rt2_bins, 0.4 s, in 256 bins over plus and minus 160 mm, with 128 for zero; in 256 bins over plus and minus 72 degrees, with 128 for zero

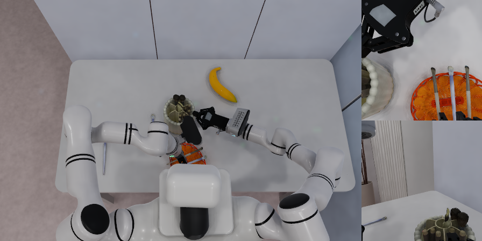R 408 -37 151, 46 85 -26, 88 -48 -1, 0. L 255 14 117, 8 -21 -97, -94 -35 0, 20. Camera -35 30 1269, 35 -1 -94, -3 -100 0

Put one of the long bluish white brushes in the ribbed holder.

0 128 128 128 128 128 128 255 122 124 127 135 133 127 173
